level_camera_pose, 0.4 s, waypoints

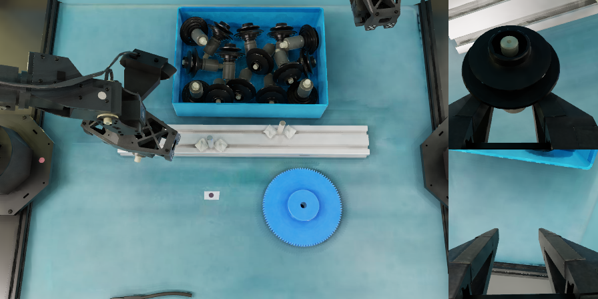R 225 630 432, -1 100 0, -12 0 99, 34. L -165 694 203, -1 100 0, 95 1 -32, 24. Camera 801, -2 96 27, 100 2 0
R556658358499600500488500599034 L459673301499600500595501468024

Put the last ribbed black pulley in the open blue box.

R567656358500600499488501599034 L483669324500600500592500538000
